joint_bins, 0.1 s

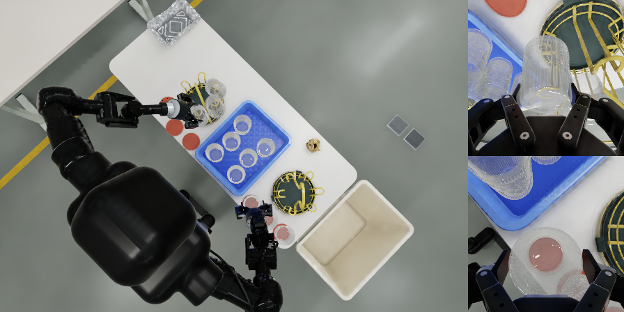R joints 31 -55 5 94 -126 10 6, 251 -224 85, 28 33 -90, 77 -64 0, 86. L joints -16 46 -30 -92 125 -13 3, 346 197 161, 44 -25 -86, 49 87 0, 68. Camera 211 -150 1388, 9 9 -99, 72 -70 0

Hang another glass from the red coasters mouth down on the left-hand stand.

128 128 128 128 128 128 128 255 128 128 128 128 128 128 128 161
